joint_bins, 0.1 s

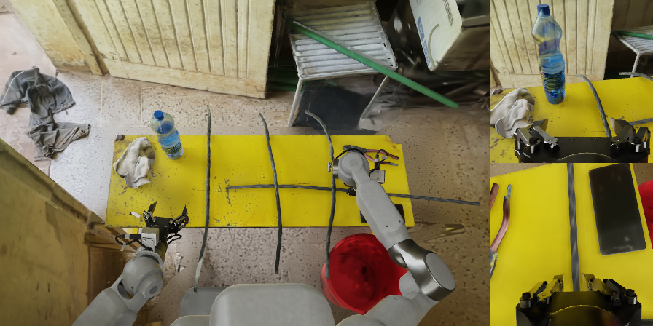R joints -21 44 -19 76 137 30 79, 528 -413 49, 13 -27 -95, -98 12 -17, 26. L joints 83 -41 -18 -137 -60 34 -40, 422 211 220, 81 -11 -57, -13 -99 0, 88. Camera 68 9 1407, 38 -2 -92, -1 -100 2

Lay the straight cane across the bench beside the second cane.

130 127 125 128 130 129 127 77 128 128 128 128 128 128 128 255
